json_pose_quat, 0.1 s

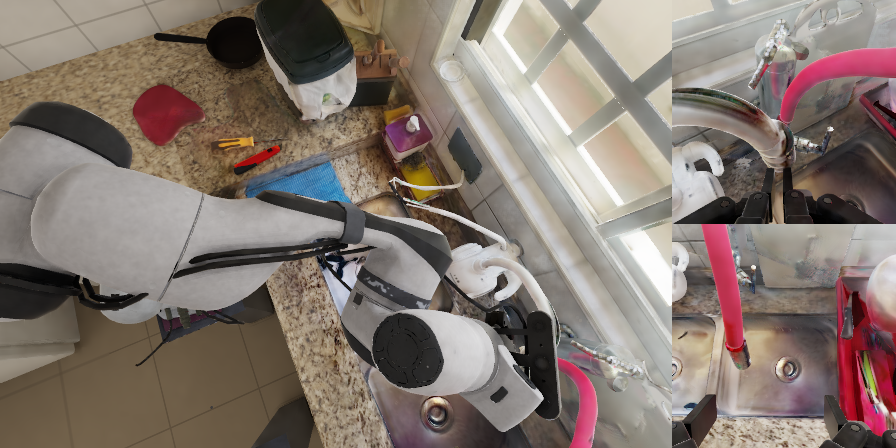R 355 -330 394, 49 2 -87, 1 -100 -2, 88. L 554 -146 374, 59 -32 -74, -49 -87 -1, 9. Camera 296 9 978, 11 27 -95, 92 -39 0
{"right": {"position": [0.355, -0.330, 0.394], "rotation": [0.011, -0.967, -0.001, -0.255], "gripper": 0.088}, "left": {"position": [0.554, -0.146, 0.374], "rotation": [0.087, 0.903, -0.235, 0.348], "gripper": 0.009}}

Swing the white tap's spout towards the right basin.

{"left": {"position": [0.568, -0.155, 0.378], "rotation": [0.083, 0.909, -0.215, 0.347], "gripper": 0.010}}
